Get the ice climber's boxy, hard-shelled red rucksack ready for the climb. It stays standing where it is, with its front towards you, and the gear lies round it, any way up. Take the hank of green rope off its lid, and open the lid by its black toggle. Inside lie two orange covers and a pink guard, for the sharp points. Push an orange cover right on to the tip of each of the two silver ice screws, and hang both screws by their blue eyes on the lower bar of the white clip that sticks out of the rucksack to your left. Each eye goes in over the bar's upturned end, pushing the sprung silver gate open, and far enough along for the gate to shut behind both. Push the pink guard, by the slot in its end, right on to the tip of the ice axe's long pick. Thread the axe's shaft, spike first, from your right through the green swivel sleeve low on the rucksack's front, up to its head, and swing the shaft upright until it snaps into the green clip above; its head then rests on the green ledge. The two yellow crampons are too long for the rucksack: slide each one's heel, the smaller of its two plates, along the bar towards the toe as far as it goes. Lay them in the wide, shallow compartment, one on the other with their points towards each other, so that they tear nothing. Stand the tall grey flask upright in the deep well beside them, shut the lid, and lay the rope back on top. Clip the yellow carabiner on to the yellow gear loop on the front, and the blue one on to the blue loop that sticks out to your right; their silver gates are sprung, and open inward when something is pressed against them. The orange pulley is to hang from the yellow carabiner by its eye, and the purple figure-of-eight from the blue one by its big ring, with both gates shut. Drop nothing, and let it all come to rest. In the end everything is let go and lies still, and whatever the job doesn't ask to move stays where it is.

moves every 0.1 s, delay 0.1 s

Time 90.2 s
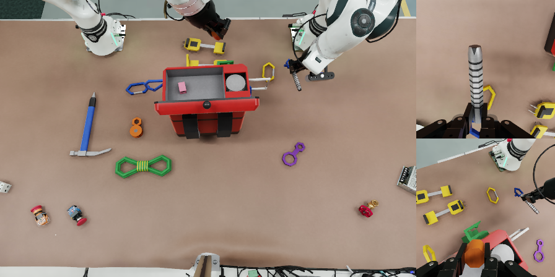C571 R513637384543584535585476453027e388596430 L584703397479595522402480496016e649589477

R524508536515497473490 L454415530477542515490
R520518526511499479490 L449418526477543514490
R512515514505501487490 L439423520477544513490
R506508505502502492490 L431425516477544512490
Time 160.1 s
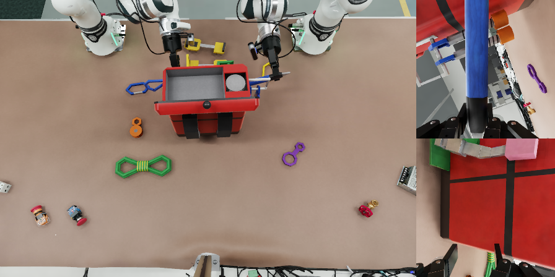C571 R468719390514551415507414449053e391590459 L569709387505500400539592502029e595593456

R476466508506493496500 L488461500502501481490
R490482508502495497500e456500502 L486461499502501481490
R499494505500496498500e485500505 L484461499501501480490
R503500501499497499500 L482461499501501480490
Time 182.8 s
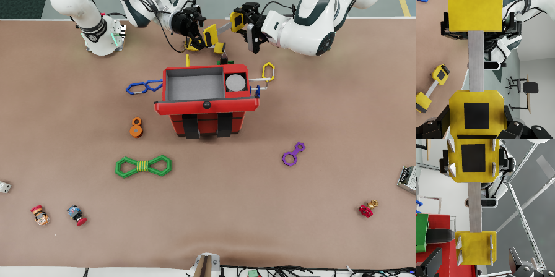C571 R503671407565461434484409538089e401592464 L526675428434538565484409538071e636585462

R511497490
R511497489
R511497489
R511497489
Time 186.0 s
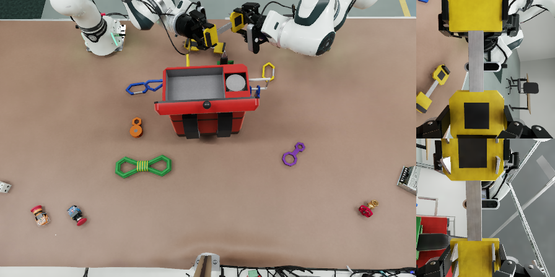C571 R508669402565461435484409538062e402593463 L526675428434538565484409538071e636585462

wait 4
R503502504
R507503508
R511503511
R515504513
R517504514 L500500498
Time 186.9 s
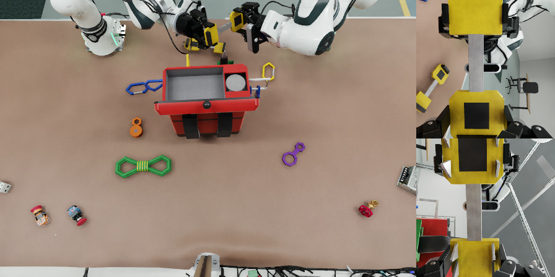C571 R509669404565461435484409538062e403593464 L526675428435538565484409538071e636585462

R519504514 L501500497
R518503513 L501500497
R516503512 L501500497
R514503510 L501500497
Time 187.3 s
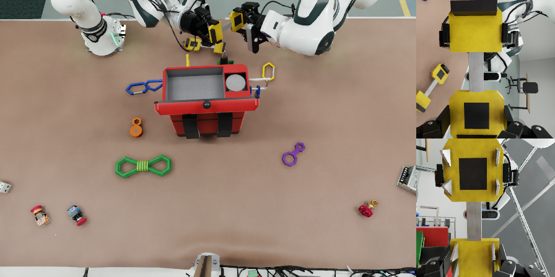C571 R513670408565461435484409538062e405594465 L526675428434538565484409537071e636585462

R511502507 L501500497
R510502506 L501500498
R510502506 L501500498
R511502507
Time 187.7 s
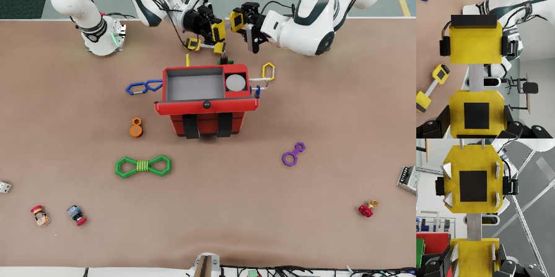C571 R515670409565461435483409538062e407595466 L526675428434538565484409538071e636585462

R510502508
R509502507
R507501505
R506501505
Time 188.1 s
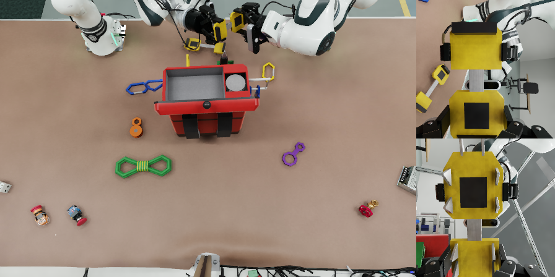C571 R516671410565461434484409538062e408596466 L527675428434538565484409538071e636585462

R506501505
R506502505
R506502505
R506502505
R506502505
R506501504
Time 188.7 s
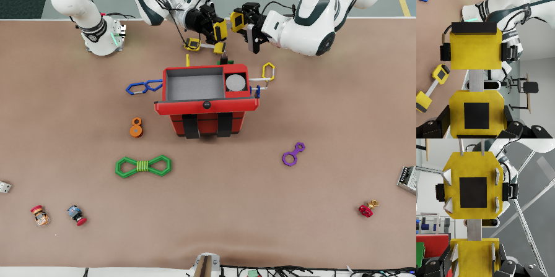C571 R516671411564461434484409538062e408596466 L527675428435538565484409538071e636585462

R505501503 L498500499
R505501503 L497499499
R505501503 L497499499
R505501503 L497499499
R504501503 L497499499
R504501503 L497499498
R504501503 L497499498
R504501503 L497499498
R504501503 L497499499
R504501503 L497499499
R502500501 L497499498
R500500499 L497499498
L497499498500500500519
L497499498500500500519
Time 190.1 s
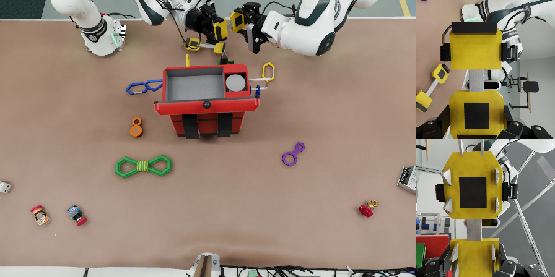C571 R516671411564461434484409538062e408596466 L527675428435539565485409538071e636585462

L497499498500500500519
R499499498 L498500500501499500514
R496496493 L500505504
R495495491 L502508506503499498500
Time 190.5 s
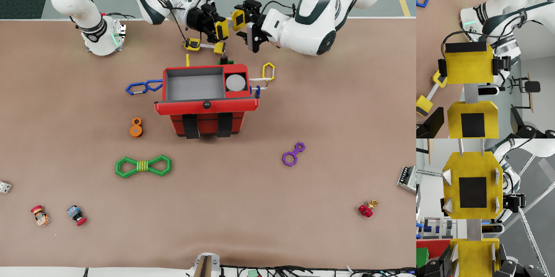C571 R518672413566463434484408536062e408596467 L526673426434539564487410541089e636585462

R495495491 L502508506503499498500
R495495492 L501507505503499498500
R496496495 L500504503
R497496498 L499502501
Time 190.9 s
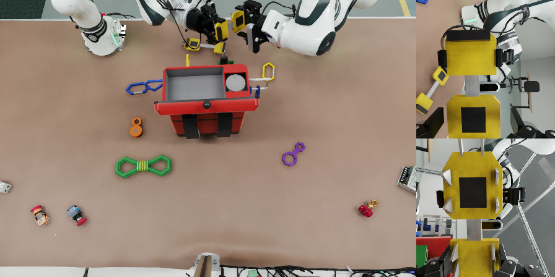C571 R517671410565462434485408537062e408596466 L527675428435539565485409539090e636585462

R497497501
R497498502 L498499500
R497499502 L504496494
R498499502 L510493489
